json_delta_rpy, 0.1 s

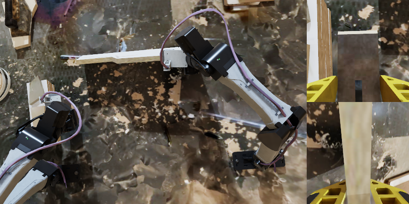R 370 -125 237, 45 14 -88, 89 2 46, 17. L 213 320 145, 50 3 -87, 8 -100 1, 47. Camera 51 10 1073, 20 -1 -98, -7 -100 0

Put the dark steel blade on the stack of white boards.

{"right": {"grip": 0.00}, "left": {"position": {"x": -3.1, "y": 14.3, "z": 0.4}, "rotation": {"roll": 0.4, "pitch": -0.3, "yaw": 0.8}, "grip": 0.03}}
